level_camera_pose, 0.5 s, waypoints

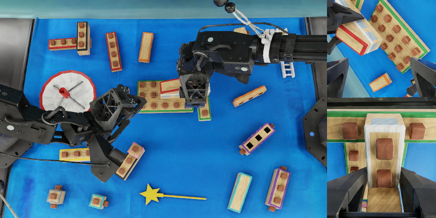R 44 700 274, -11 99 -2, 7 -1 -100, 31. L -78 624 184, 63 71 31, -57 70 -43, 70. Camera 791, -2 95 30, 100 2 0
R511675318489599498507499400031 L481656296563571531443570457070

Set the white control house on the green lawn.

R511681321491600498503498400000 L480655296564571531443570457070
